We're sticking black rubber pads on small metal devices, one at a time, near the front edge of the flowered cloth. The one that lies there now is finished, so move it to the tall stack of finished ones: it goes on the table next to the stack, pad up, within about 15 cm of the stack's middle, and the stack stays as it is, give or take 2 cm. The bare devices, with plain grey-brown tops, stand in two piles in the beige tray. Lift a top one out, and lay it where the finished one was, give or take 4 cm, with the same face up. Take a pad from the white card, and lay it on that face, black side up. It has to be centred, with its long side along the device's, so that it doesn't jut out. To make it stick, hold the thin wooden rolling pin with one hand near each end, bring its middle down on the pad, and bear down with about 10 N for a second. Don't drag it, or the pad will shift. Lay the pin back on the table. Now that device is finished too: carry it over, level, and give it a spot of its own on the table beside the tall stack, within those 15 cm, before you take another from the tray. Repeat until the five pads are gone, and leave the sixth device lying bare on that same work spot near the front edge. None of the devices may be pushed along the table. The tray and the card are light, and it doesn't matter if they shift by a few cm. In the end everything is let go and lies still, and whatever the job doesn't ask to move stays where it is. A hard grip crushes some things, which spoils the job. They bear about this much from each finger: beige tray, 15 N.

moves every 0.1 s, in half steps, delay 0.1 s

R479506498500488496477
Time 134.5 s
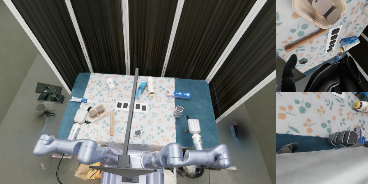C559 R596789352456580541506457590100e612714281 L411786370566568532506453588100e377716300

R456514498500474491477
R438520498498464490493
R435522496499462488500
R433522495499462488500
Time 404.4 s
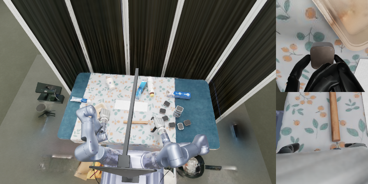C559 R533815358436577504505500600094e600741301 L437815374514599498508501600045e425723349

L566504475503540499490e516518499
L567504473501540498490
L567504473500540500490
L567504473500542500490
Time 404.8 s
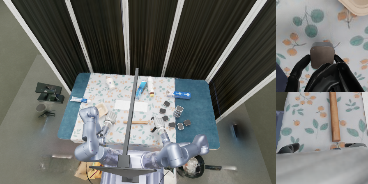C559 R533815358436577504505500600094e600741301 L450816369513599495536500593045e430726349

L567504473500542500490
L566504475500540500490
L567504473501540498490
L567504473501542498490
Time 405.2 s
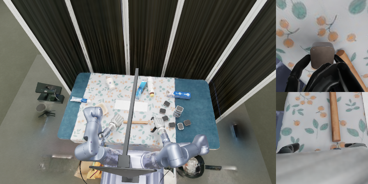C559 R533815358436577504505500600094e600741301 L463817363511599491561500580045e436727350

L567506473500542500490
L567506473500540500490
L567504473500540500490
L567504473502542501490
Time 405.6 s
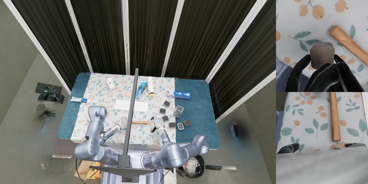C559 R533815358436577504505500600094e600741301 L477818358508599488581500559045e443725350

L567504473500542500490e529486501
L566506471500540500490e529484501
L561508477501536498490
L554508478501532498490
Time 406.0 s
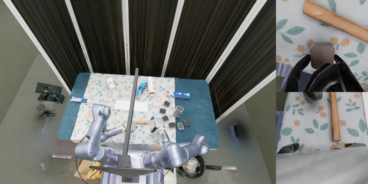C559 R533815357436577504505500600094e600741301 L490819352505599487594500534045e450722351

L540508482500526500490
L531512487500520500490
L523516489502516501490
L518516491500512500490
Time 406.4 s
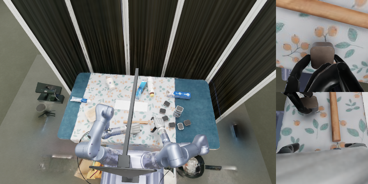C559 R533815357436577504505500600094e600741301 L498822349503599486598500518045e455722350

L515512492500508500490
L511508496500506500490
L506510496
L503510499
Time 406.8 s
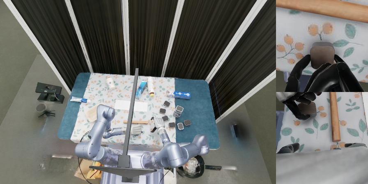C559 R533815357436577504505500600094e600741301 L500824348502599486599500513045e456723349

L499514497
L501514498
L501510498
L501504498500500500522
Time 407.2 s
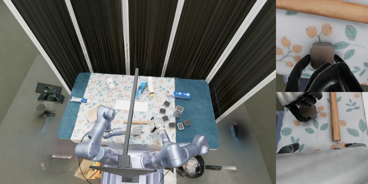C559 R533815357436577504505500600094e600741301 L500827348502599486599500513045e456725348

L500500500500500500522
L500500500500500500511
hold
hold
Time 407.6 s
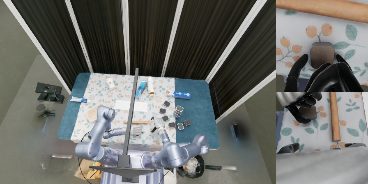C559 R533815357436577504505500600094e600741301 L500827348502599486599500513056e456725348

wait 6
L500488500
L500476500
L489466508500498500540
L481462511498496499540
L462464517496494498519
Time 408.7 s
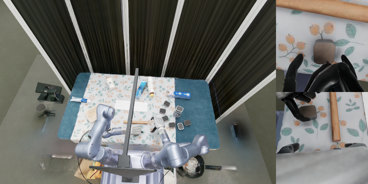C559 R533815357436577504505500600094e600741301 L499822348502599485599500514084e455721350

L450468520496492498506
L439474523496490500500
L440476521494490499500
L463486515498494499500
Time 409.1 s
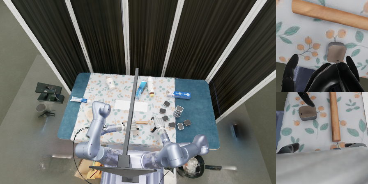C559 R533815357436577504505500600094e600741301 L489816352504598481598500520094e449716352

L470488512498494499500
L466486510496494498500
L461488516496492498500
L479494507
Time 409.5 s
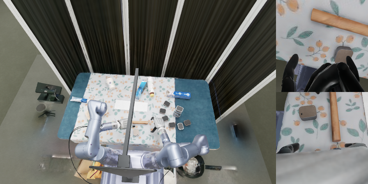C559 R533815357436577504505500600094e600741301 L481813355506598479597500525094e444713353

L483494507
L481492506498498499500
L479492510
L483494507499498502500
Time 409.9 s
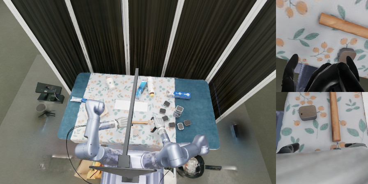C559 R533815357436577504505500600094e600741301 L477812357507597478596499527094e441712353

L487496504499498502500
L487496503498498499500e479492501
L487496503e478492500
L486496506498496499500
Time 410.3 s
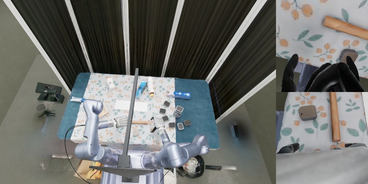C559 R533815357436577504505500600094e600741301 L475811358507597477596500528094e439710353

L492498503
L496500500
hold
hold
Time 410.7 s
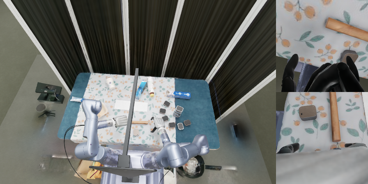C559 R533815357436577504505500600094e600741301 L473811358508597477595500530094e437710353

hold
hold
hold
hold
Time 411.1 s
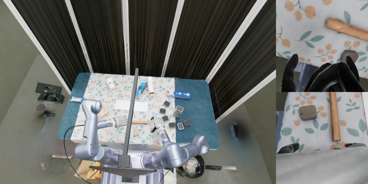C559 R533815357436577504505500600094e600741301 L473811358508597477595500530094e437710353

hold
hold
hold
hold
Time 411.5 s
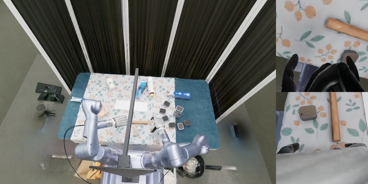C559 R533815357436577504505500600094e600741301 L473811358508597477595500530094e437710353

hold
hold
hold
hold
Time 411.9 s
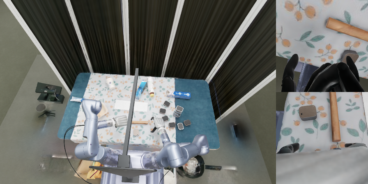C559 R533815357436577504505500600094e600741301 L473811358508597477595500530095e437710353

done
